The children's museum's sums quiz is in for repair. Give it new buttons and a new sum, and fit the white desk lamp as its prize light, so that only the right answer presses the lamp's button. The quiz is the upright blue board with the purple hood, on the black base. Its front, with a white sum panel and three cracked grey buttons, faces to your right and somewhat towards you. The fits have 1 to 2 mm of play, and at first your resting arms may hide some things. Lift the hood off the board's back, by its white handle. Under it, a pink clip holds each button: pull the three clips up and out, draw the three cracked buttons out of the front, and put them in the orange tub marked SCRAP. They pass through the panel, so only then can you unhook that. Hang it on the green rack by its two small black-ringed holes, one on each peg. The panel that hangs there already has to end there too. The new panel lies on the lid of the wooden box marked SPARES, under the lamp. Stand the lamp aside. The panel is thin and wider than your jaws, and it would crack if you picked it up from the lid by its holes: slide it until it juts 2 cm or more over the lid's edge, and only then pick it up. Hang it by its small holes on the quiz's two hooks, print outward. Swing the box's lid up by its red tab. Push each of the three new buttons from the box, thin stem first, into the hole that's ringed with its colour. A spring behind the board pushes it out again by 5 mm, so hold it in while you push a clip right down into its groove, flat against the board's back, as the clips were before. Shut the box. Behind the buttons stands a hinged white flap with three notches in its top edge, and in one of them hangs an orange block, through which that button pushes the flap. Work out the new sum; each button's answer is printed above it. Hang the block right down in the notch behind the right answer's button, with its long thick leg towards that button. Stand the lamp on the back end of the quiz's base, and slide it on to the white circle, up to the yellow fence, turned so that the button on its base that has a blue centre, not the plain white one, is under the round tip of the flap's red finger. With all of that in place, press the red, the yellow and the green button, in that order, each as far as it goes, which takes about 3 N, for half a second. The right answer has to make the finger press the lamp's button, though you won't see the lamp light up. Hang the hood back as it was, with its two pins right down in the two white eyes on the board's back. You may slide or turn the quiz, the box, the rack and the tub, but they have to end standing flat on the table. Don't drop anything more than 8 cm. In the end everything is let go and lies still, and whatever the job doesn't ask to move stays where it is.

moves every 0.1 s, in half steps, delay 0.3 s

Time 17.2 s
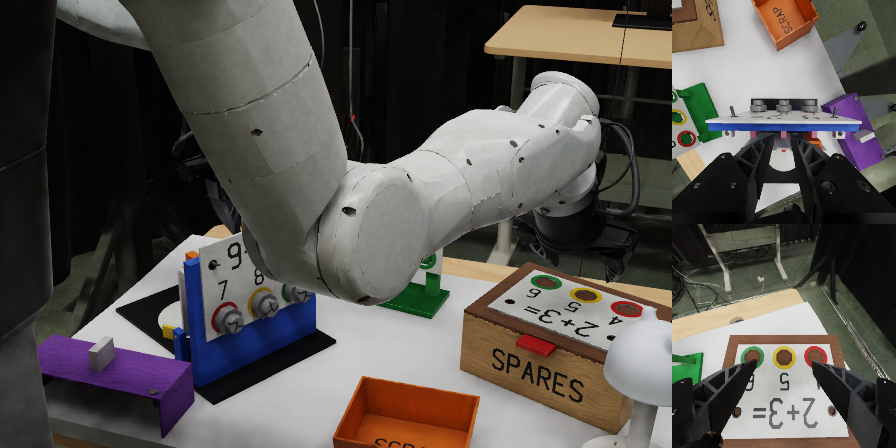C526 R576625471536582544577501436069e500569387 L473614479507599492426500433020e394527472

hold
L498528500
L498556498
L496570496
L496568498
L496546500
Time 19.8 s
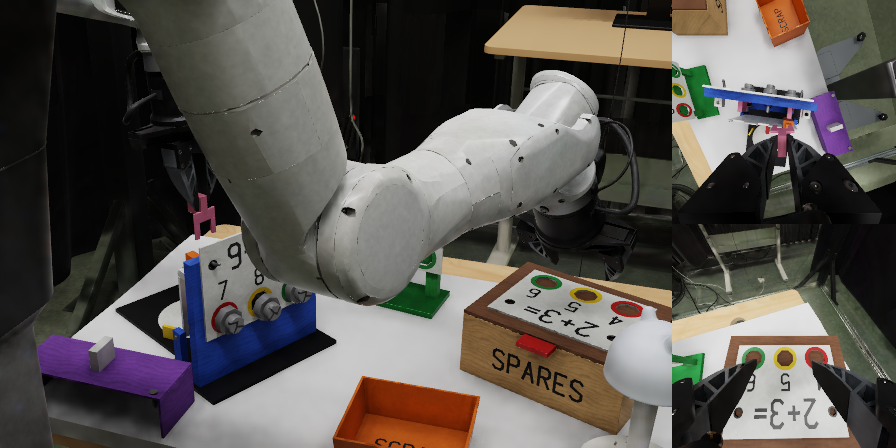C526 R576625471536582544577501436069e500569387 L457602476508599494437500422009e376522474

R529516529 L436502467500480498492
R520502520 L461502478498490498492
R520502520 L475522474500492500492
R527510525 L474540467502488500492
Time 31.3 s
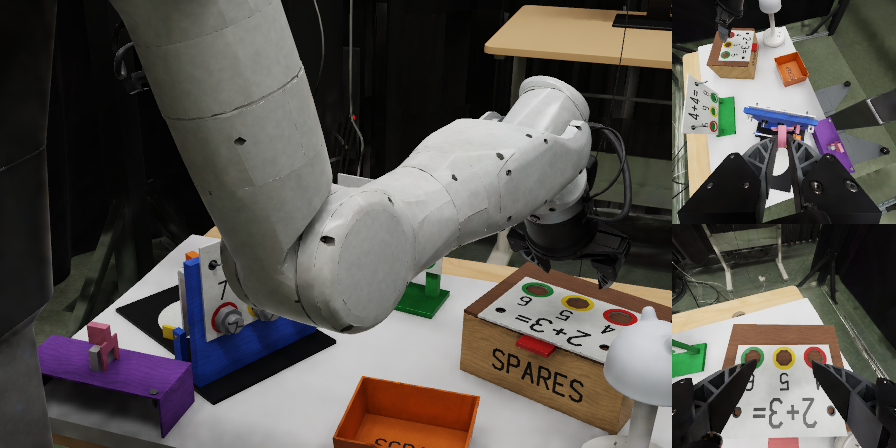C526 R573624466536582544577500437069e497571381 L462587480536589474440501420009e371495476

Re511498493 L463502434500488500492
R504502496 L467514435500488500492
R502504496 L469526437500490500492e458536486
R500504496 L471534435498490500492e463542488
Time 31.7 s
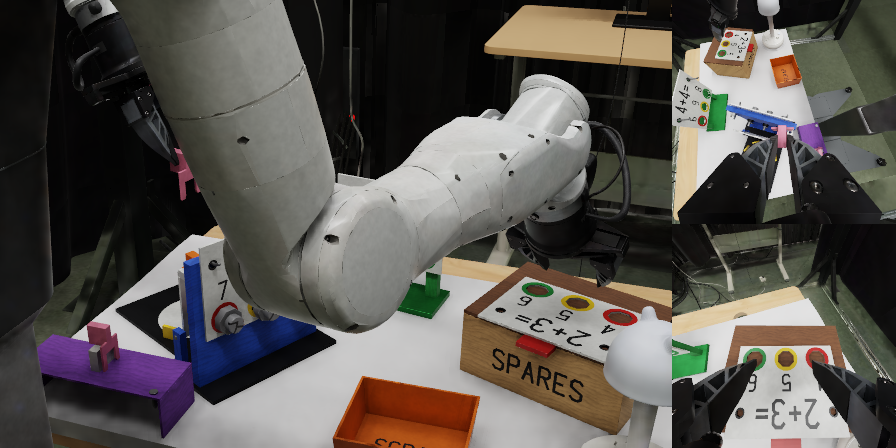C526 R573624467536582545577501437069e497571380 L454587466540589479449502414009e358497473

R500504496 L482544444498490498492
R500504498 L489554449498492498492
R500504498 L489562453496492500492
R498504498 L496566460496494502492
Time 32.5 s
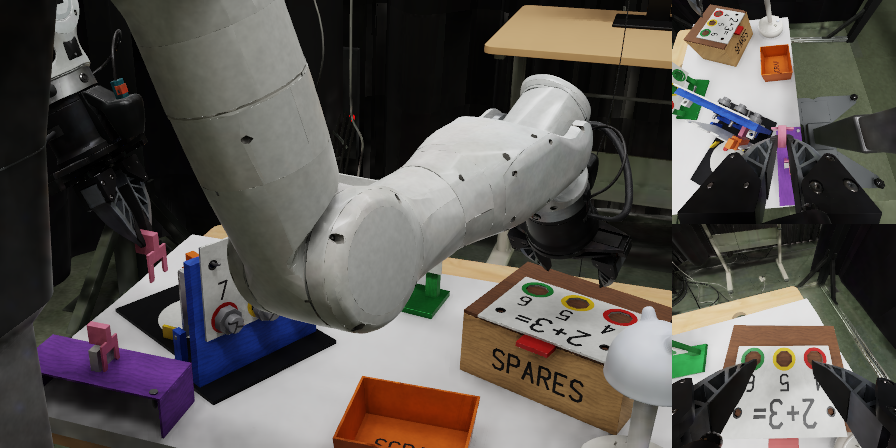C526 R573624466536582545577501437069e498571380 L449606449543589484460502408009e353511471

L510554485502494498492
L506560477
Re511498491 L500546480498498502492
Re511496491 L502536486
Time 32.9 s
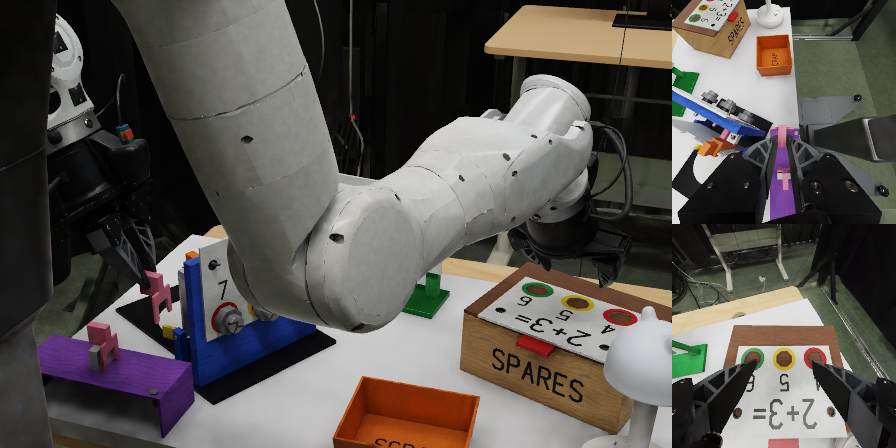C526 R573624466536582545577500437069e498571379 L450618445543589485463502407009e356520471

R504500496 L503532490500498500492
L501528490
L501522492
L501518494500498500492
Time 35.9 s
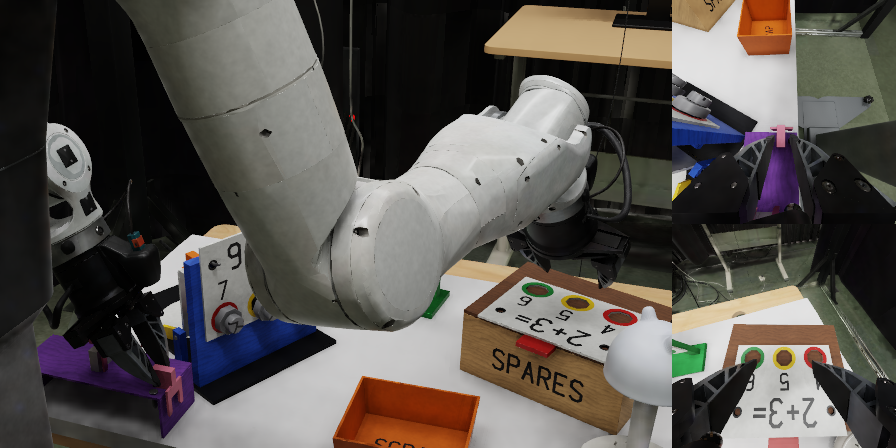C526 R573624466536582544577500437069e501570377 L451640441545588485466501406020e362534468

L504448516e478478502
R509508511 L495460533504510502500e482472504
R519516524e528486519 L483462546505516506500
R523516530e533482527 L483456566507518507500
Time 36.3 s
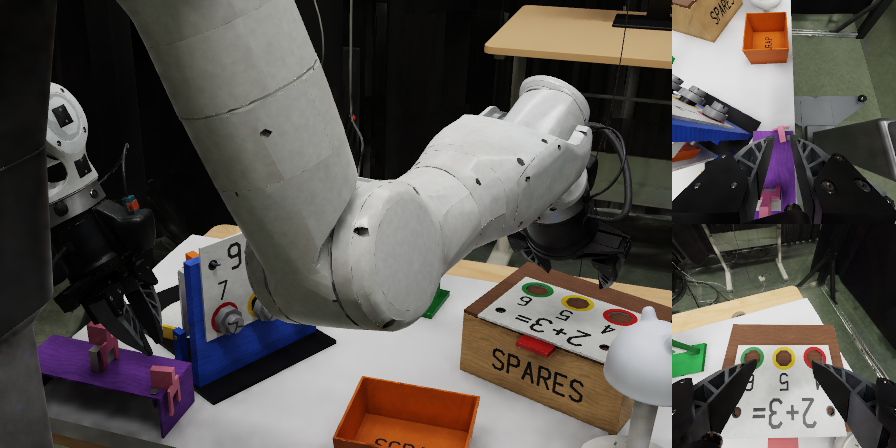C526 R573624466536582544577500437069e502569377 L451628443543589485464502407020e359528469

R524504516 L489470545504512504500
R522506520 L497472551506514503500
R523514530 L494468557505520510500
R526516533 L501462570509520509500
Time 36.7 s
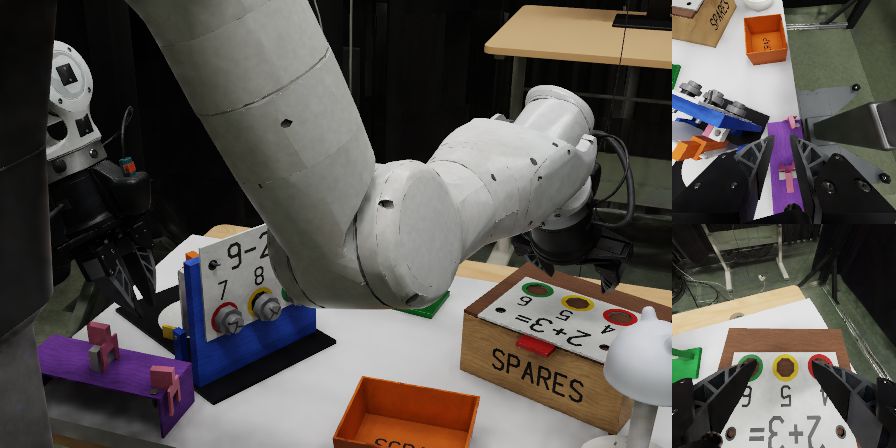C526 R576628470536582544577500437069e506567381 L447621451538591483454502411020e358520471

R521512526 L519472568509522507500
R514512517 L532482559509522507500
R509512509 L536484554509520507500
R505508506 L524490536505514506500
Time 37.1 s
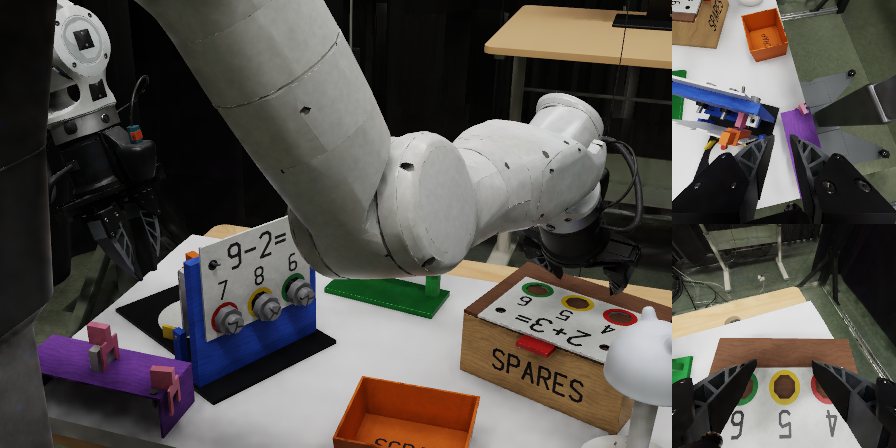C526 R580632475536582544577500437069e509565386 L447616461529594480441501420020e363513474

R502506504 L521494530504510504506e528500503
R500506502 L519496524502508504506e526504503
R500506502 L522496518502508504500
R498504502e510494497 L518496516502506504500
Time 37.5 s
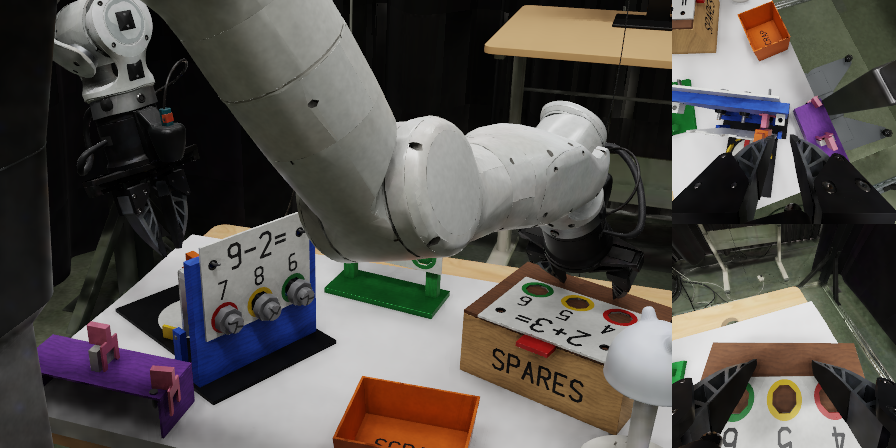C526 R581634477536582544577500437069e510563389 L452614469522596481432501427022e372509476

R498502502e510494497 L516496514502506502500
R504502496 L512496515
R504504496 L511496511502504502500
R500506498 L511496511
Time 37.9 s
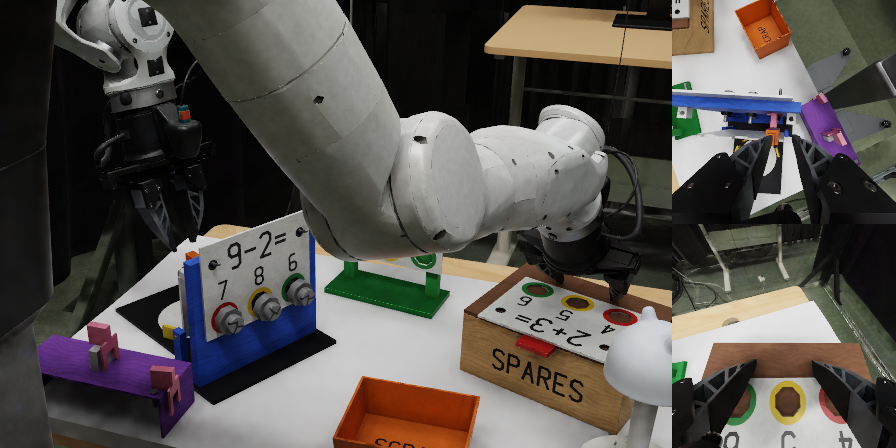C526 R581635477536582545578501437069e511563389 L456614472520596480428500430025e377509477

R500506496 L511496511502506502500
R498508496 L509496511
R498508496 L507496507
R498506496 L502498504
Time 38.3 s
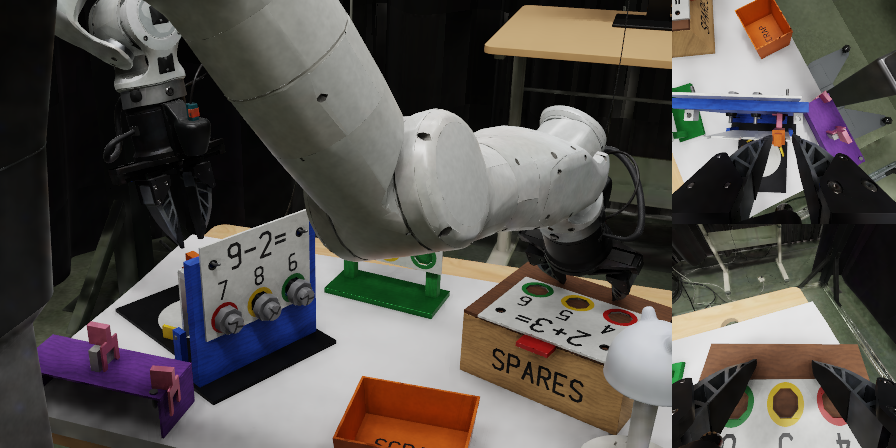C526 R582635477536581545577501437069e512562389 L458613474518596481426500433025e379509477

R498506496
R498506496
R498506496
R497506494
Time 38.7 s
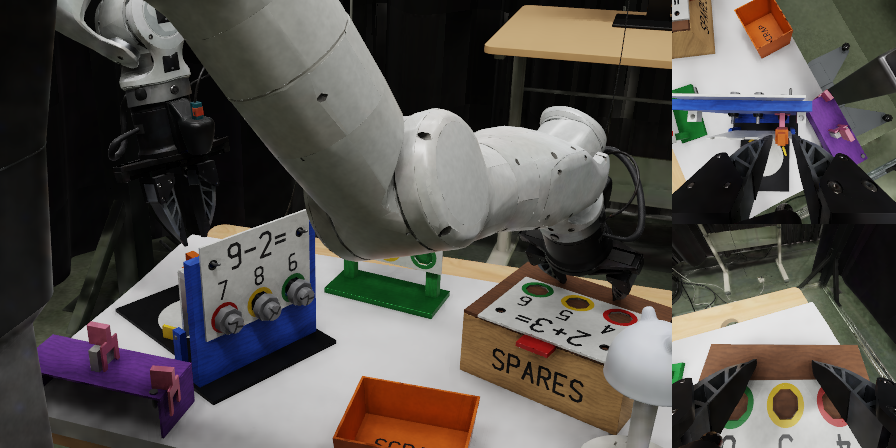C526 R582635477536581545577501437069e511563388 L458613475518597481426500433025e381510477

R497506494
R498506496
R498506496
R498506496
R497506494
R497506494
R497506494
R493508489 L500520500
R486508483 L500542500
R484508478 L498550496
R482508478 L498544496
R479508476 L498530498
R479508476498502502500 L498518496
R477510476 L500508498500500500475
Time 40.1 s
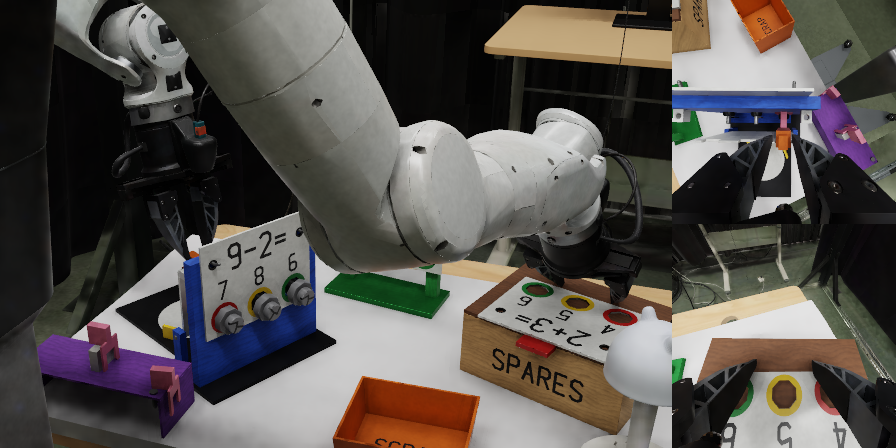C526 R579635474537581545577500437069e510565385 L458621475518597481426500433025e383513477

R477510476 L502504498500500500475
R477510474 L500486498500500500488
R477510474 L500470498500500500490
R482510482 L513474511500500498490
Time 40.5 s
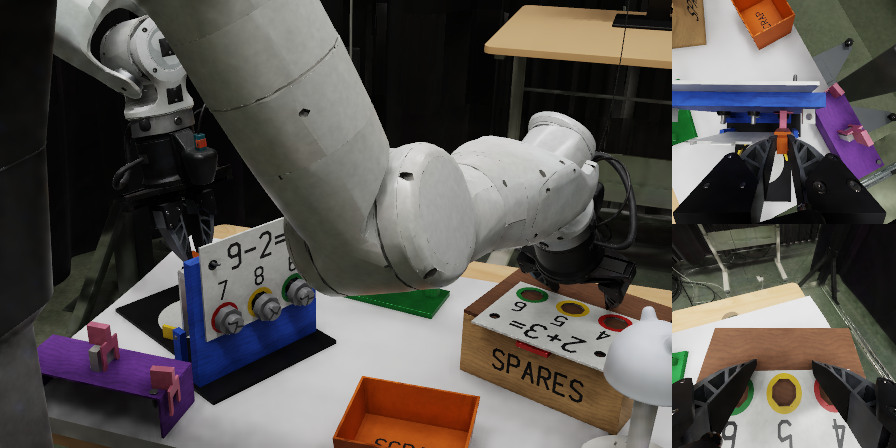C526 R577634471537581545577500436069e508566381 L458623475517597481426500433012e383514476

R489512489 L527490523500500498490
R491512493e509496493 L533498529
R493512493e509496493 L533502529
R497508492 L522502516
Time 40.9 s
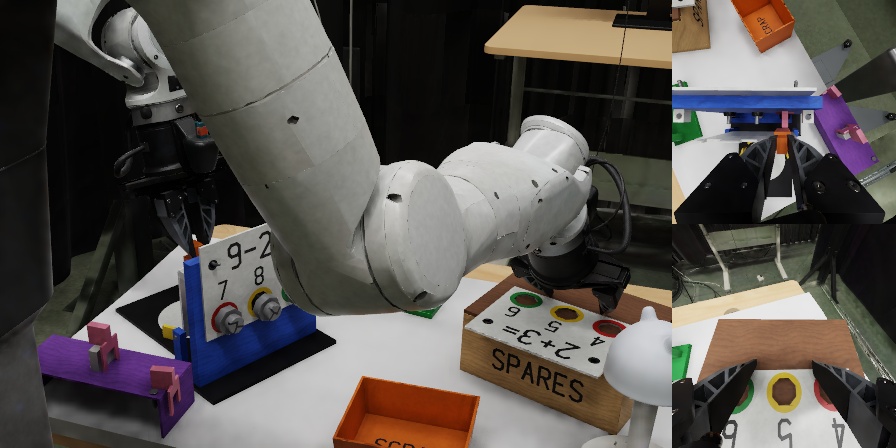C526 R575634468537581545577500436069e506568378 L460619477518597481425501433012e384512476

R499508492 L518502514
R499508492 L520502514e515518494
R497508492 L520502516e515518494
R497508492 L515504510
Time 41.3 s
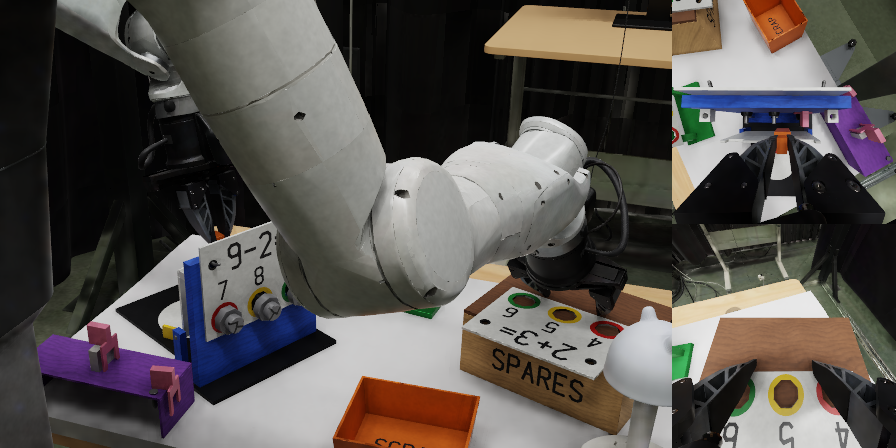C526 R574635469537581545577501436069e507567377 L465619481517597481425501433012e390514476

R499508492 L506502503
R499508492e509496493
R497508492e509496493 L502508498
R499508492 L502512498
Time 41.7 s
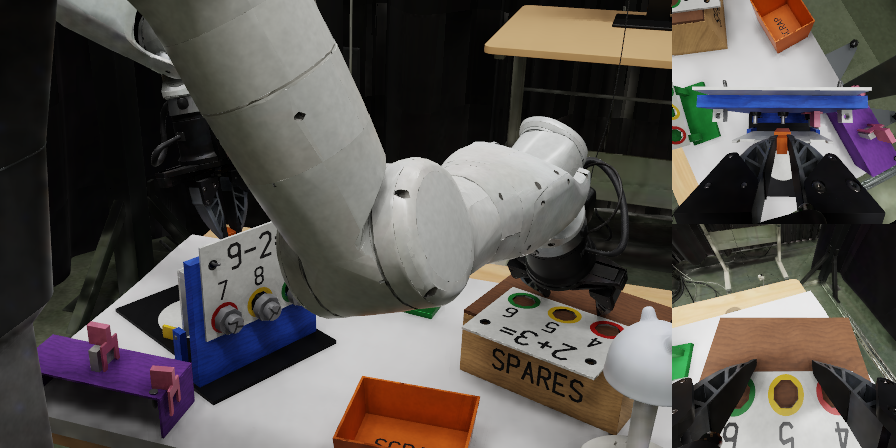C526 R574635469537581545577501436069e507567377 L468619484518597481426501433012e392516475

R499508492 L500514498
R497508492 L500514498
R497508492 L500516498
R499508492 L500516496
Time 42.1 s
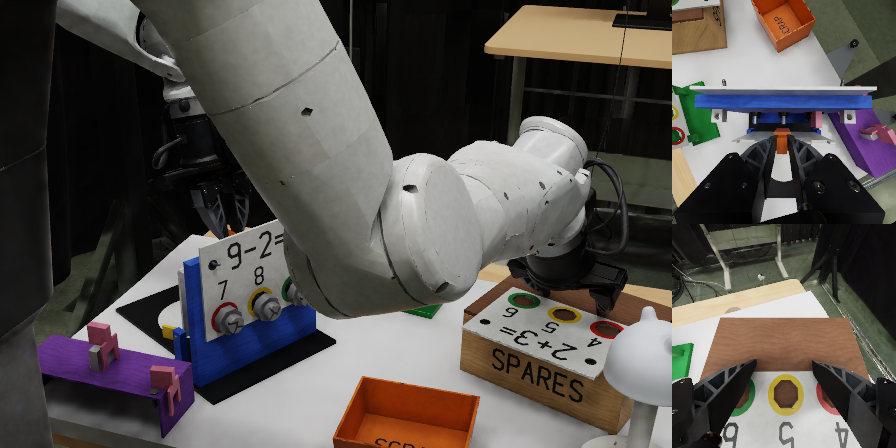C526 R574635469536581545577501436069e508567376 L468620484518597481426501433012e393516475

R499508492 L500512498
R497508492 L500508498
R497508492e509496493 L500504498
R499508492e509496493 L500504498
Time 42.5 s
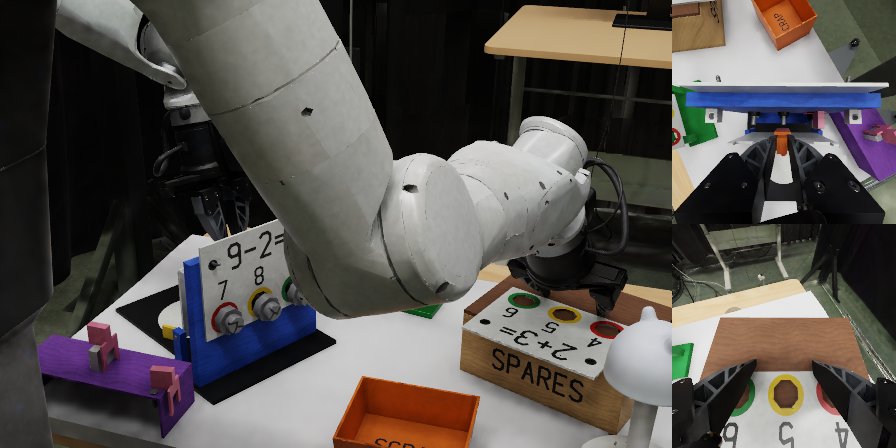C526 R574635469536581545577501436069e509566376 L468622484518597481426501433012e393518475

R499508492
R497508492
R497508492
R499508492
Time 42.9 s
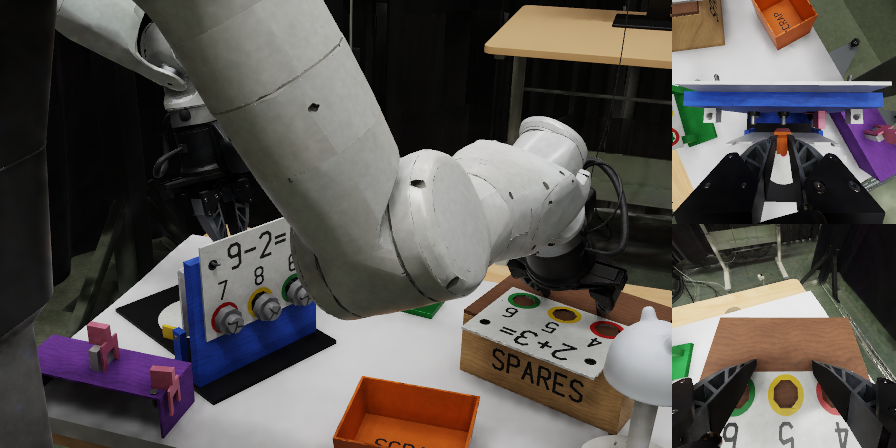C526 R574635469537581545577501436069e509566376 L468623484518597481426501433012e393518475

R499508492
R497508492
R497508492
R499508492
R499508492
R497508492
R502482498 L500502498500500500516
R506458501 L500502498500500500516
R486442500504494500500 L500502498500500500512
R461442494508484499500
R463470488504486500500
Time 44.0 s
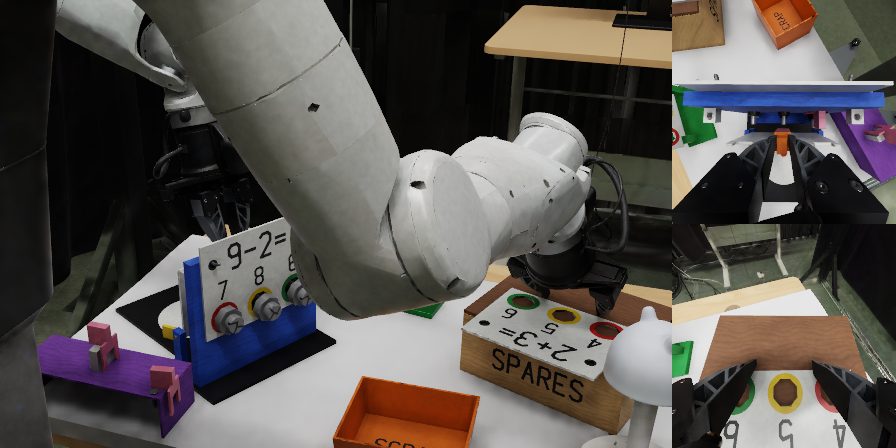C526 R574632468536583543577500436069e509566374 L468623484518597481426501433025e393518475

R456496487504482500500 L500470498
R439504492510472499500e523478433 L500440498
R453508491506478499500e526476445 L503444506
R460510482504476498495 L492462485493500493500
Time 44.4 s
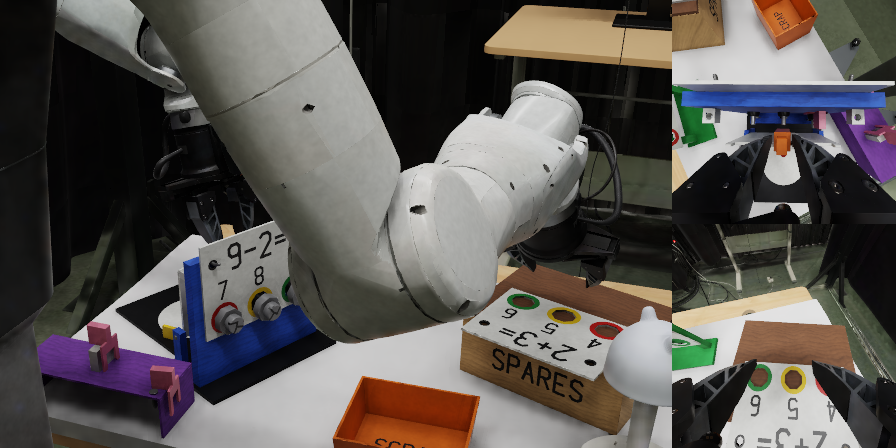C526 R566624468531580552584503445069e510565366 L468622483517597481425500433026e392517475

R443504494510470499495 L479470458485500488500
R457510489504478500500 L483478470489498489500
R457508491506478499500 L482494464487498487494
R441504496512470499500 L476506446482500482494
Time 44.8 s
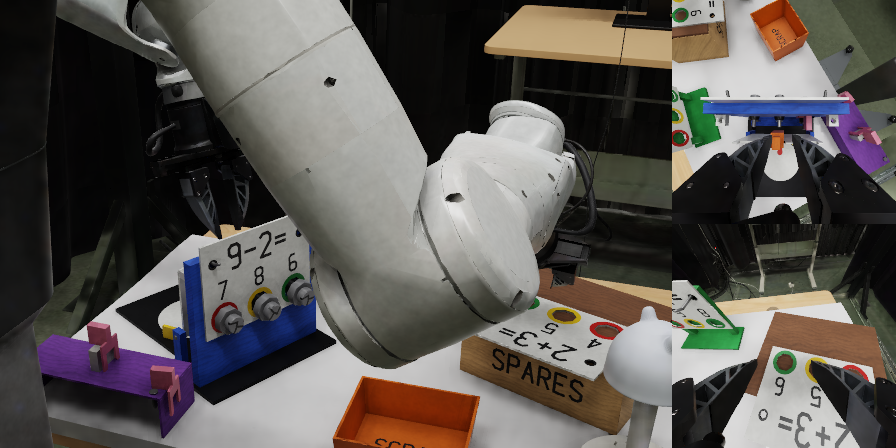C526 R554626467519576562593507463065e514562357 L466613479521595476425500433026e386513476

R453510491506478499500 L477510456485500488500
R455510489504478500495 L490504481494500497500e477518496
R437504497510470499495 Le492510497
R453506493506478499500
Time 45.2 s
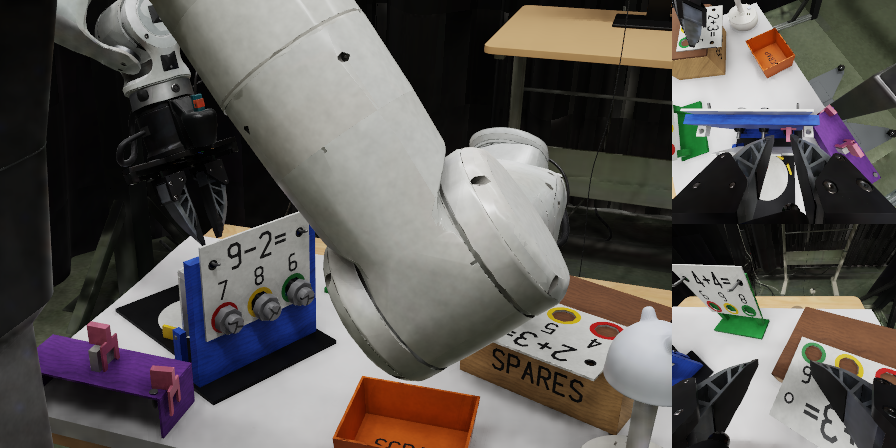C526 R544628466508573568597508479065e516558351 L462614471530589467426500433021e377515476

R455506493506478499500
R439504498512470499500
R453508495506478499500
R455508493506478499495
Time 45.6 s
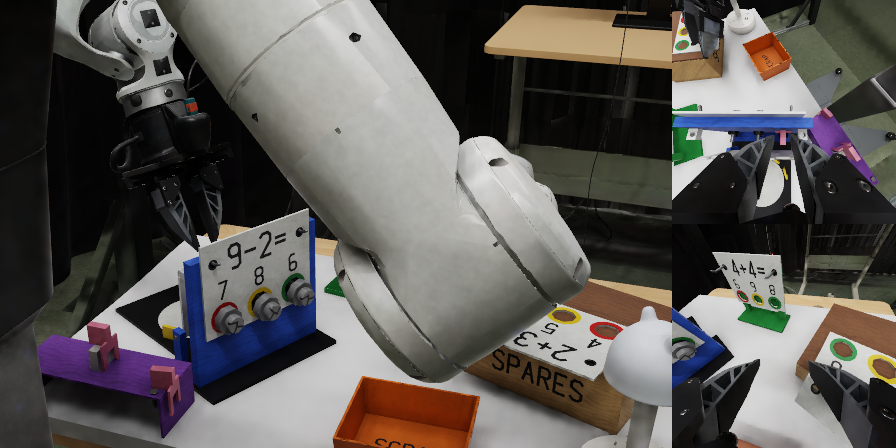C526 R534628465496568573600509497061e517556348 L462614471530589467425501433021e375516476

R439504496512470499495
R455506495506480501500
R457506495506480501500
R439504498512470499500
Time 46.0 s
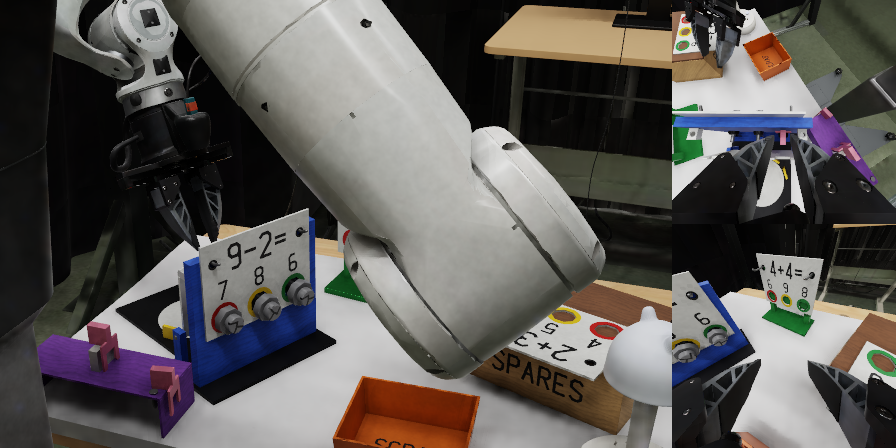C526 R521630464481563575598508518056e518555347 L462614471530589467426501433021e375516476

R456504499508478499500
R458500502508478499494
R440502502512470499494
R456502503508480501500e491512509
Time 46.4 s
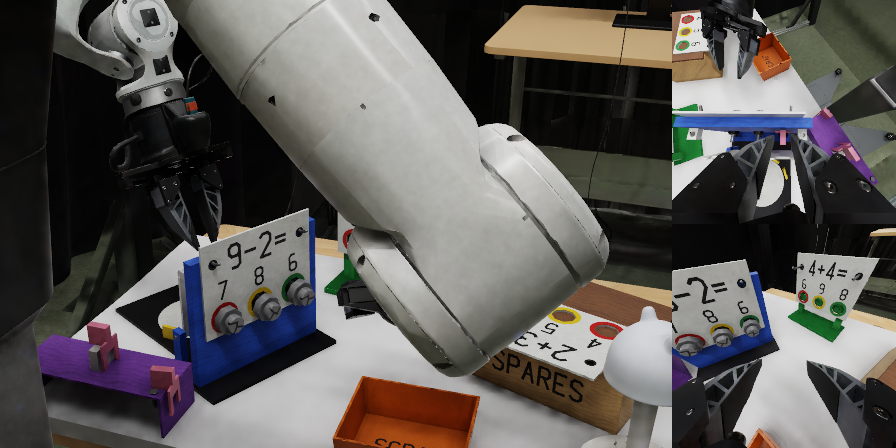C526 R511632463469560574594507534056e518555348 L462614471530589467426500433021e375516476

R464498504506484501500
R456498503510480501500
R454502503508480501500
R470500505506486499500
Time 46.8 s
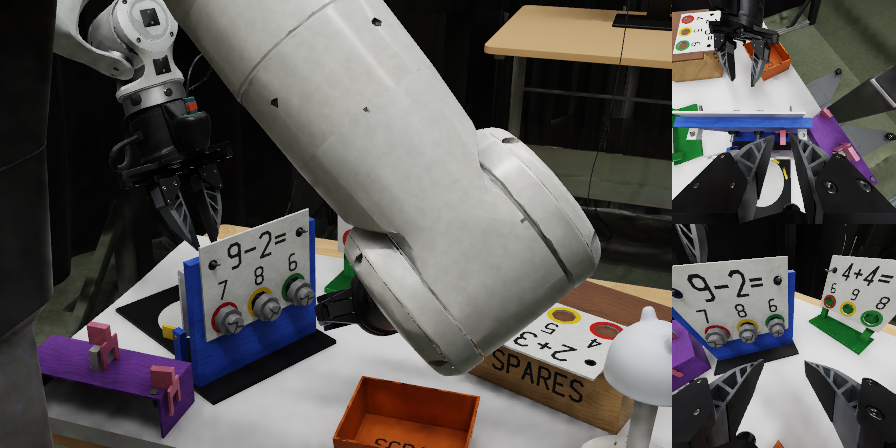C526 R502633462457556571587505549051e518556350 L462614471530589467426500433021e375516476

R477496507506488499495
R478496504506490501495
R481496506504492502500
R482498504504492500500
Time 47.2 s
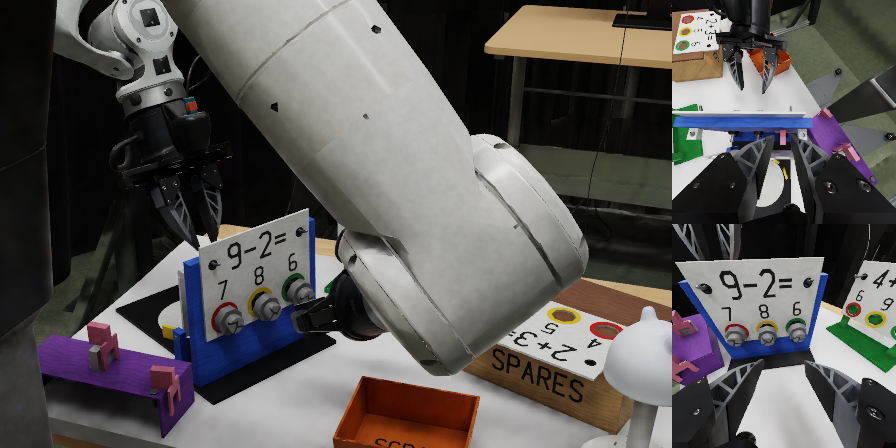C526 R494634461448553567580503560049e517557352 L462614471530589467426500433021e375516476

R487496505504492500500
R487496505504494500500
R488496505504494500500
R486496503504494502500
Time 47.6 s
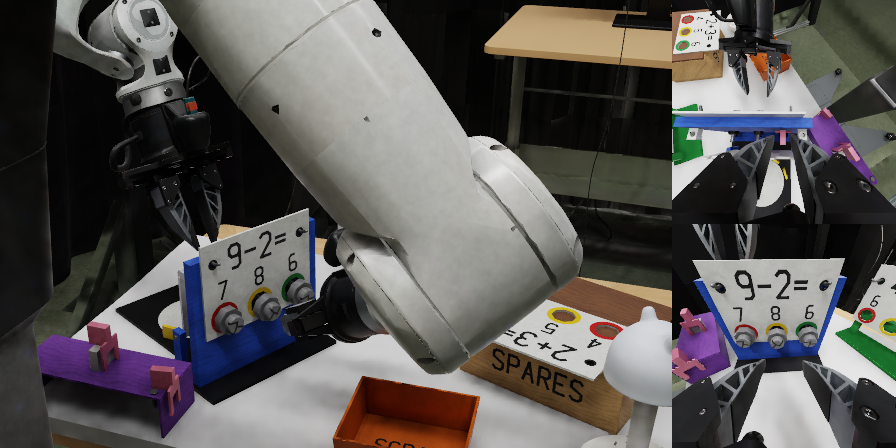C526 R491635461444552565577502564046e517558353 L462614471530589467426500433021e375516476

R490496505
R495496507
R497496506
R498496504
